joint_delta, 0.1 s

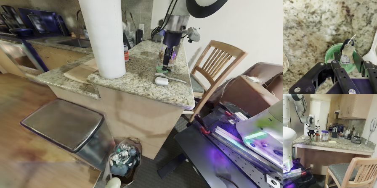R joints 10 -3 18 -136 -2 134 -15, 446 224 31, 4 -4 -100, -68 73 -6, 36. Camera 97 571 239, 64 -38 -67, -47 -88 6

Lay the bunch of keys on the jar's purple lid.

R500505500504498501503500
